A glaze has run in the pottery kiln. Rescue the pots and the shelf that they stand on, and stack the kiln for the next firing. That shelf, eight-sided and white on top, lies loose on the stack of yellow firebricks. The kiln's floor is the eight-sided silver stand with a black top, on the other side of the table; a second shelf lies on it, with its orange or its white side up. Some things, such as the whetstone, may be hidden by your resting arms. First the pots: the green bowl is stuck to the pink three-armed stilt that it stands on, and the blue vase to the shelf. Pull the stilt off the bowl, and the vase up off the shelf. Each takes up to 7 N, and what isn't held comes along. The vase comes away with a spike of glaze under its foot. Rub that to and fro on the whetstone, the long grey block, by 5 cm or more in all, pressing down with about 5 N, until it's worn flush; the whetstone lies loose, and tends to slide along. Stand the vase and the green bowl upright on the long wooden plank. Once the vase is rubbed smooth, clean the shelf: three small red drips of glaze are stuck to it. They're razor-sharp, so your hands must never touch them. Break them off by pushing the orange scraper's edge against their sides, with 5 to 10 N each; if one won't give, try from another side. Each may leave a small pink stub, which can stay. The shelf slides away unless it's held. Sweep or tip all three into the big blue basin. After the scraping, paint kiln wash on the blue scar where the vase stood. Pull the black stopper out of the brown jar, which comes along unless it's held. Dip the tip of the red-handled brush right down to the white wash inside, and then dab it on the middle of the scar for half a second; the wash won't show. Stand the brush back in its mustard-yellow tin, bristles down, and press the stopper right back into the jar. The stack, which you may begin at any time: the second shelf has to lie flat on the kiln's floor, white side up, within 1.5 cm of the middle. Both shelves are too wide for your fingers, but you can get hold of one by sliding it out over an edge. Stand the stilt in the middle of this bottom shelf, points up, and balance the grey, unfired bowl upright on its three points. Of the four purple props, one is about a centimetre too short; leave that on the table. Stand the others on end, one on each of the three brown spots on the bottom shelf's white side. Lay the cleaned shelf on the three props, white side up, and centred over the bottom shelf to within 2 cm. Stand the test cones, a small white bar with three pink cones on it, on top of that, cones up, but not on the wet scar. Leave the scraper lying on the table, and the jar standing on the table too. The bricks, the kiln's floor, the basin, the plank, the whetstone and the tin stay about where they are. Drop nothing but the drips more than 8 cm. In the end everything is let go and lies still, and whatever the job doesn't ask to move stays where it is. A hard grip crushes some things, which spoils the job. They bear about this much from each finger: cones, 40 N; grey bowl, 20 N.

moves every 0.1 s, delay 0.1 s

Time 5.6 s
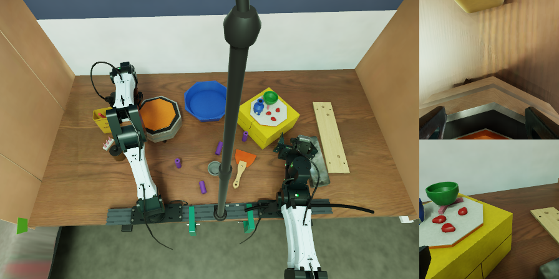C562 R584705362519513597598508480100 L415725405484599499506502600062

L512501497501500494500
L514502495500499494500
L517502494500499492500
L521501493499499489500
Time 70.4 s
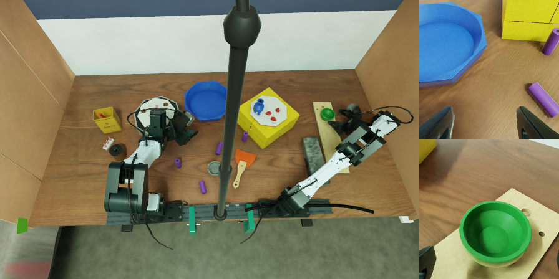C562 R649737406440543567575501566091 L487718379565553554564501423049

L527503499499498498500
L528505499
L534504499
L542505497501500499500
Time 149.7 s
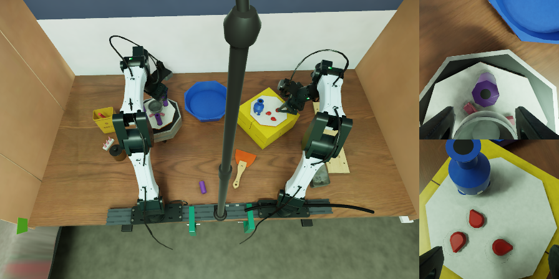C562 R572704401449584519536501593079 L449705414519595526579501439048

R483495498498500493500
R485493499499500493500
R483491500500499493500
R485490501501499494500
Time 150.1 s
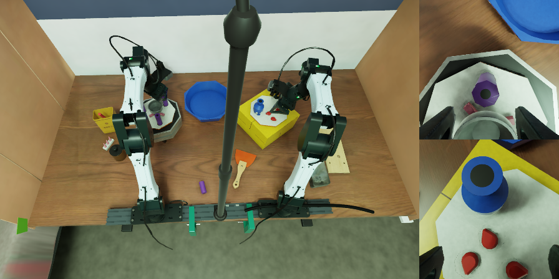C562 R566705400453587514534504594079 L449705414519595526579501439048

R489488502501499495500
R491489502502500495500
R492490502502500495500
R492492501501500496500
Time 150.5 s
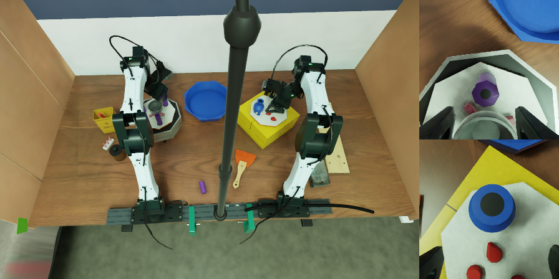C562 R562704400455588512533504594079 L449705414519595526579501439048

R492492501501499496500
R493491502502499496500
R495493502501499497500
R498494502501500497500
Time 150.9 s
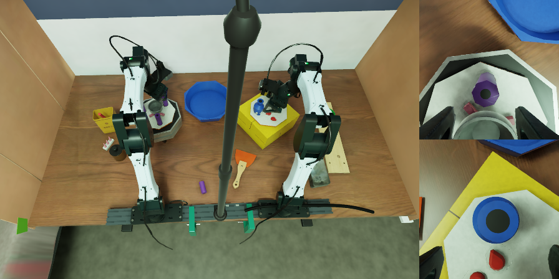C562 R560703400456589511532503595079 L449705414519595526579501439048

R500494503502500497500
R500496502
R499496502
R499496502
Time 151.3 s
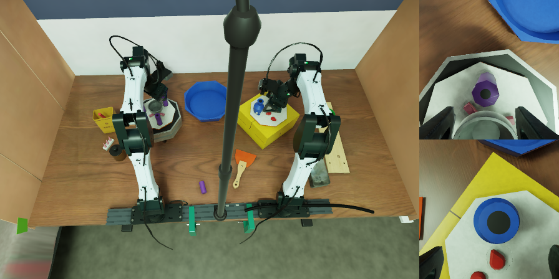C562 R560703401457590512532503595079 L449705414519595526579501439048

R499496502
R500497501
hold
hold
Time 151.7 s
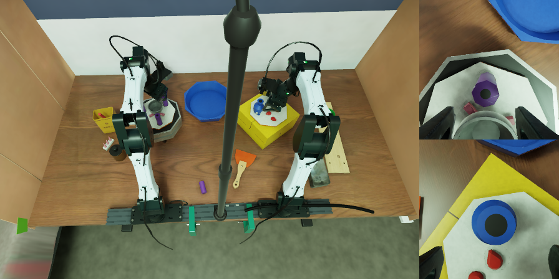C562 R560702401459590513532502595079 L449705414519595526579501439048

hold
hold
R495509500
R492517501499500501500
R491520498
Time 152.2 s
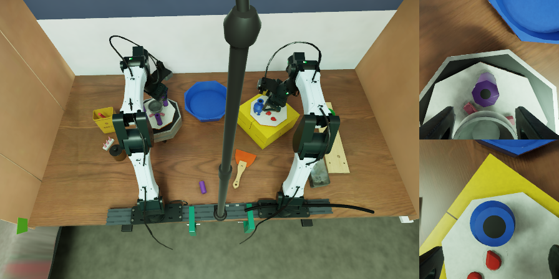C562 R558704402459590514532500595079 L449705414519595526579501439048

R492521496496500501500
R493521498
R494521498
R495521497497501500500
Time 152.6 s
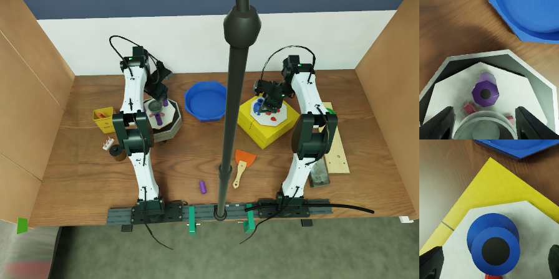C562 R556708403458590514531500595079 L449705414519595526579501439048

R496521496497501500500
R498517495496501500500
R498514496497501500500
R498515498
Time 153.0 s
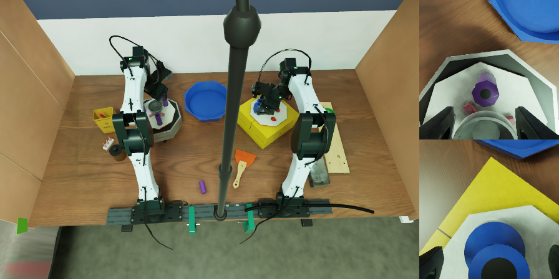C562 R555710403459590513532501595079 L449705414519595526579501439048

R497515497
R498514496497500500490
R499512497497500500490
R499512497498500500488
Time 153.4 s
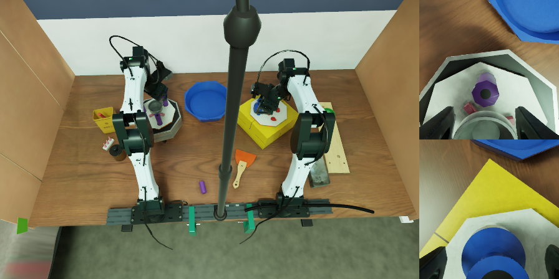C562 R554711403459590514532500595070 L449705414519595526579501439048

R499512498498500500492
R500512497
R500512496497500500500
R500512496497500500500
